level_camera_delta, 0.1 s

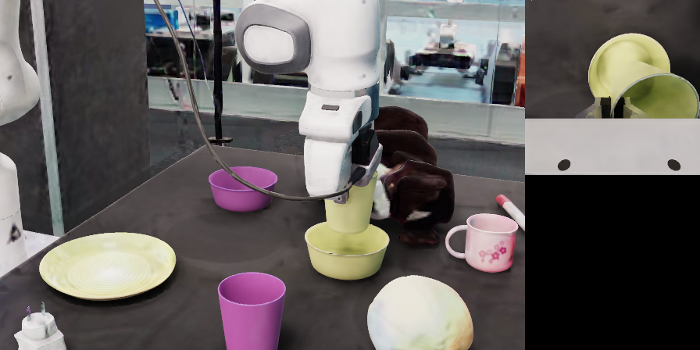R 107 353 907, 4 99 11, 36 -11 93, 2. Camera 482, 0 34 94, 100 0 0

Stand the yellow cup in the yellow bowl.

R499505500500500500498
